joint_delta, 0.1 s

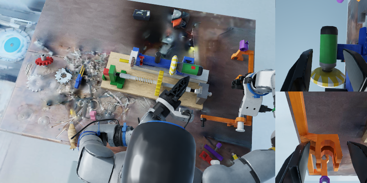R joints -87 -68 76 29 -55 -70 24, 326 -238 85, 25 1 -97, -2 100 1, 51. L joints -31 24 -68 -28 77 52 -20, 289 -53 135, 86 -51 3, 1 -5 -100, 41. Camera -1 41 859, 31 6 -95, 19 -98 0

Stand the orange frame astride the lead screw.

R500500498504497504500466 L502602563423314374567501
